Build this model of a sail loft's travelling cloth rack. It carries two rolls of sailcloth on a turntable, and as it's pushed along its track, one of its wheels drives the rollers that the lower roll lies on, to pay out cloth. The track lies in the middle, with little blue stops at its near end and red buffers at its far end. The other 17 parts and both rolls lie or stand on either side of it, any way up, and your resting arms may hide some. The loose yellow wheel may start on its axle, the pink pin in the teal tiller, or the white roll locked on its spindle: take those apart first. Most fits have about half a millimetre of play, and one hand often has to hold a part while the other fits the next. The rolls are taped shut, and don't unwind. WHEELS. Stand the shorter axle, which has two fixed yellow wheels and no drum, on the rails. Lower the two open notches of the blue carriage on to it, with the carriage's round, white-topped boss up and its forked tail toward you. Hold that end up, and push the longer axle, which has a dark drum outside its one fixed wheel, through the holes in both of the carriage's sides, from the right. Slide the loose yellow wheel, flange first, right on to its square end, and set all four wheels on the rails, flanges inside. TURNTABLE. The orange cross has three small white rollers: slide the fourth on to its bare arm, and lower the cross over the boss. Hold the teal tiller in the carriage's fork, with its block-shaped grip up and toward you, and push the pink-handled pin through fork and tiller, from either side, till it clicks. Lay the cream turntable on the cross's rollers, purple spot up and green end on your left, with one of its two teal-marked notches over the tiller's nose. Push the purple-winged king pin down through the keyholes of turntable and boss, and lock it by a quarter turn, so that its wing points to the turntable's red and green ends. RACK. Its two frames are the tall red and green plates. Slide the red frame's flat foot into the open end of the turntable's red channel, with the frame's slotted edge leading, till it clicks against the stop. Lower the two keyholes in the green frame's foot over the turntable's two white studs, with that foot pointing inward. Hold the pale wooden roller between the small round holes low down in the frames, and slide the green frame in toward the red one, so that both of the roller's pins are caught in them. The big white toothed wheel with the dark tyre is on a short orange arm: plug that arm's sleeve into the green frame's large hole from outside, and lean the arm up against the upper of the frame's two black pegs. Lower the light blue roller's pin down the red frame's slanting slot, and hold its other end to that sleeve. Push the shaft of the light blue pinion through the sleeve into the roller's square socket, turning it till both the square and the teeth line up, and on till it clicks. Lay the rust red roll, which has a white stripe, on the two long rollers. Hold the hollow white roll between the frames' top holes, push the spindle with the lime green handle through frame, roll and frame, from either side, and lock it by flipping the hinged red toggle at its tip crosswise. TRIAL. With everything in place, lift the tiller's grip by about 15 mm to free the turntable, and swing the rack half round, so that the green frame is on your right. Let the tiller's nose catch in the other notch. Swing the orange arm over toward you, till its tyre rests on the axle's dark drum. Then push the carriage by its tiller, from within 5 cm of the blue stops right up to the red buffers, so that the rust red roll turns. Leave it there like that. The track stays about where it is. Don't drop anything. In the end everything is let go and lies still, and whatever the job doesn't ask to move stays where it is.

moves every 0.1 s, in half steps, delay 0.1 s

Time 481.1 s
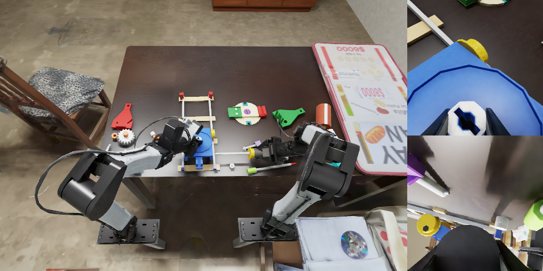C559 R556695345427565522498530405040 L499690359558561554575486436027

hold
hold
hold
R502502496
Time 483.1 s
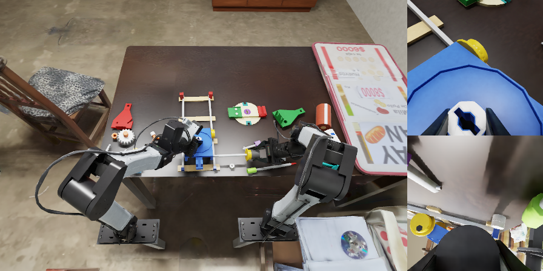C559 R552695344428566521499530404040 L499690359558561555575486436027

R484500501
R488500501
R492500501
R492500501
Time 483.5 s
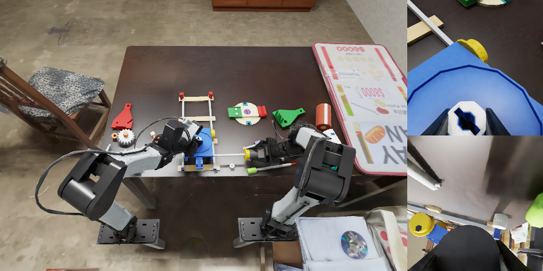C559 R551695344428566521499529404040 L499690359558561555575486436027

R492500501
R494500500
R494500500
R496500502
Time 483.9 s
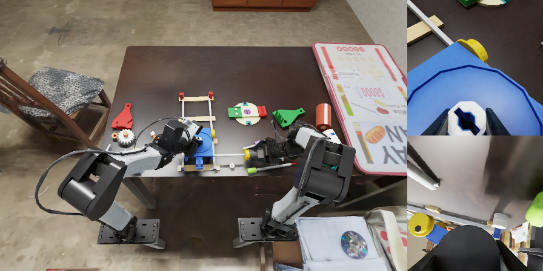C559 R550695344428566521499529404040 L499690359558561555575486436027

R496500502
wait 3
R496500500
R492500501
R486500501
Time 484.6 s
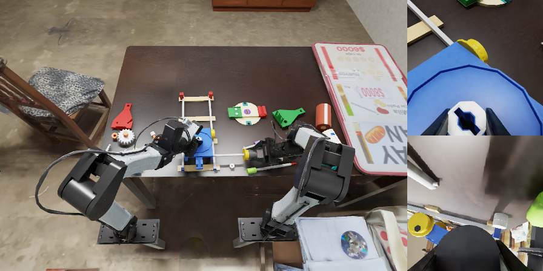C559 R550695344428566521499529404040 L499690359558561555575486436027

R484498501
R474498500
R464496500
R454496499
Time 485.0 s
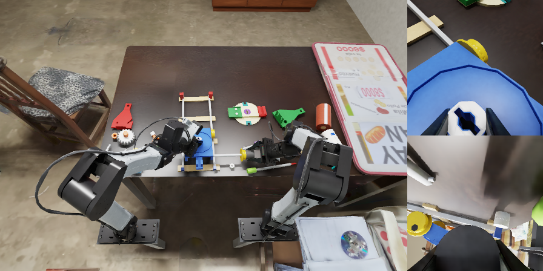C559 R545695344427565520499529404040 L499690359558561555575486436027

R446496499
R444498498
R444498500
R444500500
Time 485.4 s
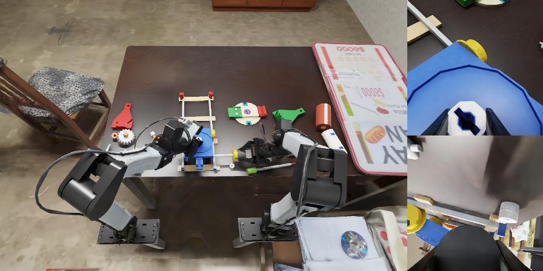C559 R536695343427565520500529404040 L499690359559560554575485435027

R444500500498502498490 L496500502
R444498500 L496500502
R448498499
R464500500
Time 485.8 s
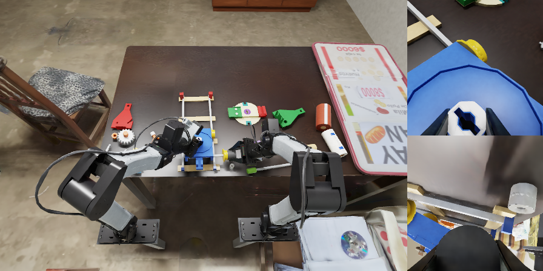C559 R527695343427566520500529404040 L499690359558561554575486436027

R468500500
R466498502
R470498502
R476498502
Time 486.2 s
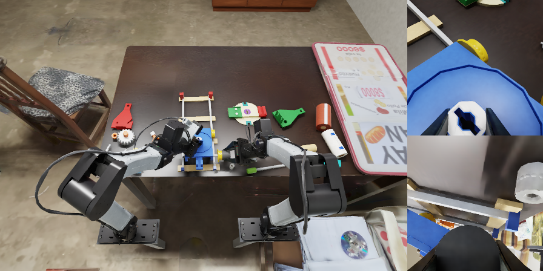C559 R522695343428566519499527404040 L499690359558561554575485436027

R480498501506498500490
R482496501
R484496501
R482494499504496502490
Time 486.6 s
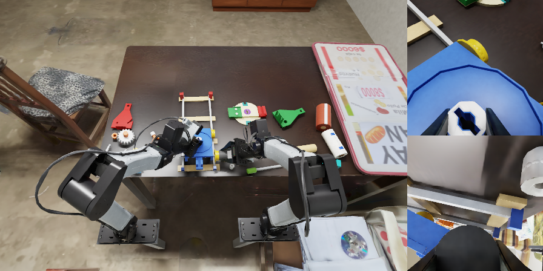C559 R519695343428566520498527404040 L499690359558561554575486436027

R480494499504496502490
R484494499504496502490
R488494499504496502490
R490494499504496502490
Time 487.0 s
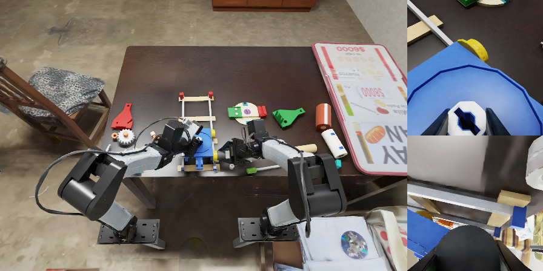C559 R518695343428566520498527404040 L499690359558561554575486436027

R490496499504496502490
R492496499504496502490
R492496499504496502490
R492494499504496502490
R492494499504496502490
R492496499504496502490
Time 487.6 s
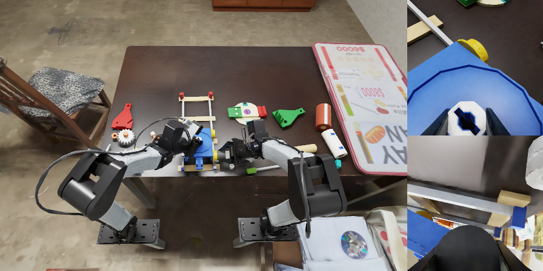C559 R518695342428566520498527404040 L499690359558561554575486436027

R492496499504496502490
R494496498
R494496498
R494496498
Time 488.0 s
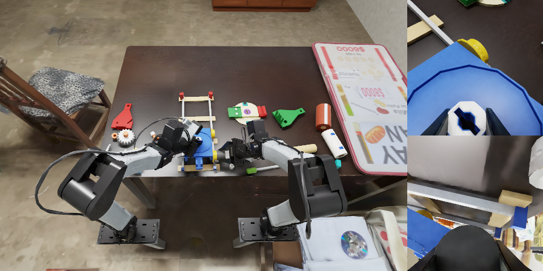C559 R518695343428566521498528404040 L498690359558561554575486436027

R494496498
R494496498
R496496498
R496496498
R496496498
R496496498
R496496498
R496496498 L502500500500500500526
R496496498 L502500500500500500526
R496496498 L502500500500500500522
R500494502
R500494502
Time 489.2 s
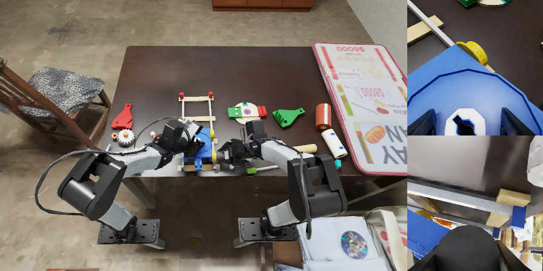C559 R517695342428567520499528404040 L499690359558561554575486436052

R500494502
R500496502
R500496502
R500496502
R500496502
R500496502 L490492495
R498496502 L479482489
R498496502 L471472480
L462474468
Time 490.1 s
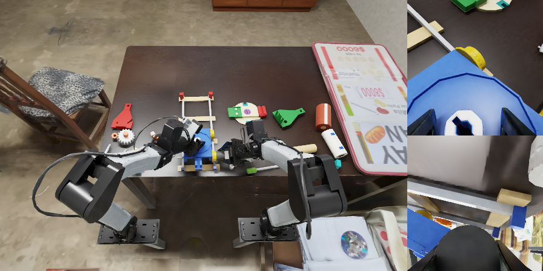C559 R517695342428566520499528404040 L499684359559557557575486435052

L458480469493500508500
L456488471489502515500
L455474479488504527500
L455448489490508533500
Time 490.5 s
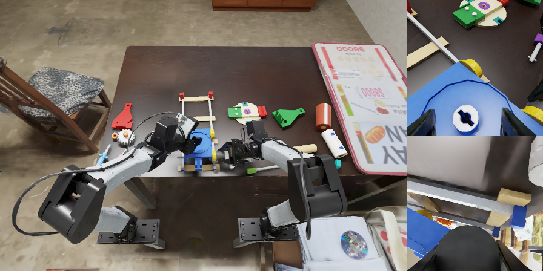C559 R517695342428566520499528404040 L495676356558558557575488435052

L437446494499510548500
L413472488502512562500
L380536478499514584500
L360576477496518598500
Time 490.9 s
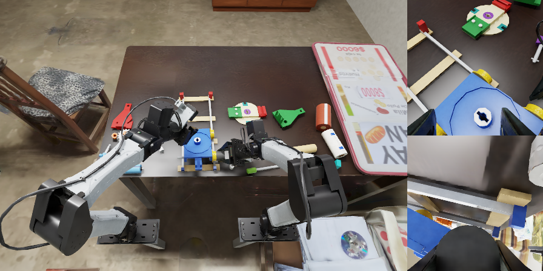C559 R517695342428566520499528404040 L489662358551563559571508430052

L348592474495524607500
L348584472495530609500
L349570466491536609500
L351562457485540609500
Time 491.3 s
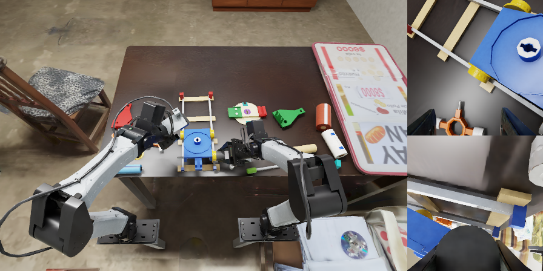C559 R517695342428566520499528404040 L470672357524579557552539424052

L350556447475544608500
L350550441469546604500
L353542431460548601500
L357536425452550599500
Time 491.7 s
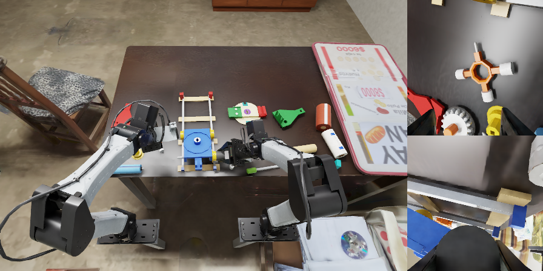C559 R517695342427566520499528404040 L452677353496586550514550415052

L375540428444552594500
L389544433438554588500
L429564456435550578500
L460582476434546570500
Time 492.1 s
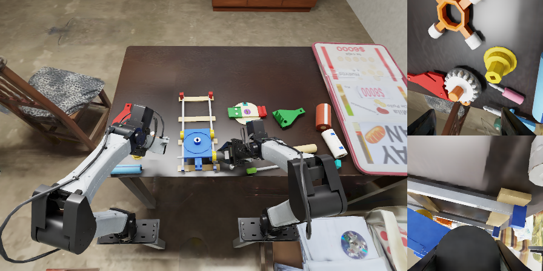C559 R517695342427566520499528404040 L438681348473588539476533409052

L479574485445536554500
L487554487461528541500
L481526483474516528500
L479514483481508521500
